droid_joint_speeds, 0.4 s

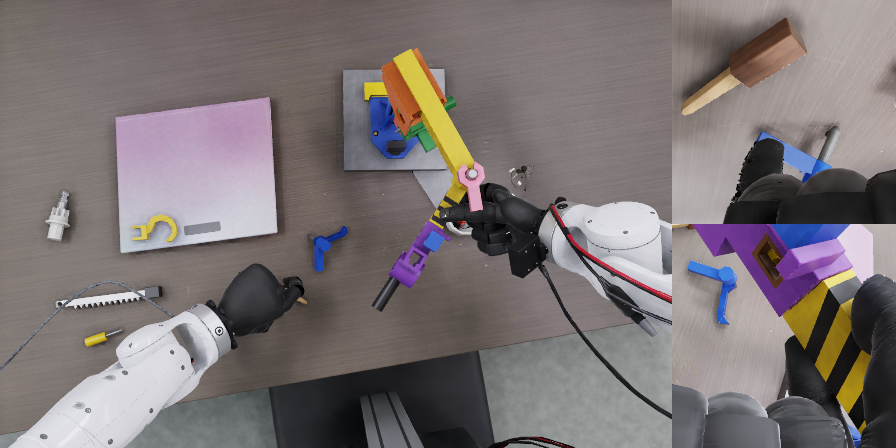R joints -8 -22 -20 -114 113 24 -16, 409 -105 223, 48 88 0, -3 1 100, 24, tips 11 -124 195, 14 -160 189, -3 -123 118, 10 -123 107, 23 -120 99. L joints 21 -27 32 -103 48 -4 15, 336 157 52, -18 -21 -96, 77 -64 0, 47, tips -33 111 200, -28 169 199, -27 122 116, -12 121 111, 6 120 104. Camera 347 50 1167, 8 -1 -100, -16 -99 0

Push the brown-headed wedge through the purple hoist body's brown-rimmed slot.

[0.00, 0.00, 0.00, 0.00, 0.00, 0.00, 0.00, 1.00, 0.000, 0.000, 0.000, 0.000, 0.000, 0.000, 0.000, 0.000, 0.000, 0.000, 0.000, 0.000, 0.000, 0.000, 0.000, 0.03, -0.09, -0.01, 0.10, -0.03, 0.00, 0.01, 0.66, 0.012, 0.012, -0.003, 0.007, -0.010, -0.003, 0.000, 0.000, 0.000, 0.000, 0.000, 0.000, 0.000, 0.000, 0.000]
